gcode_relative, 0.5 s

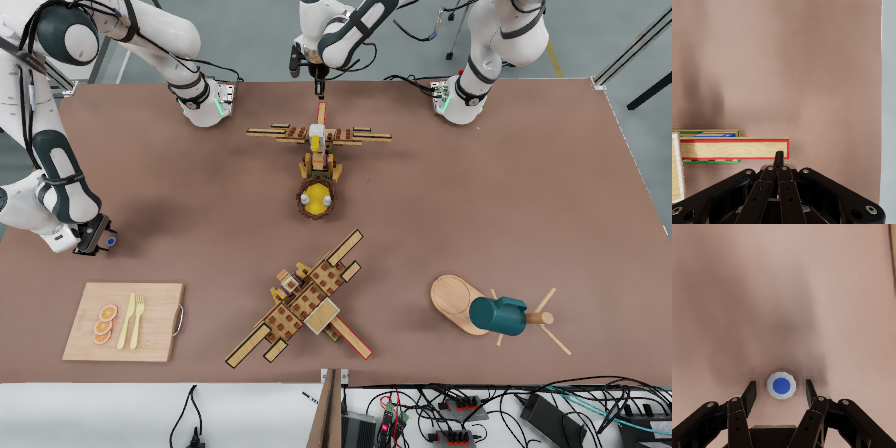R 549 -803 12, -2 -2 -100, 98 -19 -2, 64. L -6 -44 106, 0 0 -100, -100 6 0, 0. Camera 827 28 939, -34 -2 -94, 0 100 -2

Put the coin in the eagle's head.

T1 G91 G1 X0.2 Y-0.2 Z-0.2 A0.0 B-0.3 C-0.2 S64.0
T2 G91 G1 X0.0 Y0.0 Z0.0 A0.0 B0.0 C0.0 S0.1
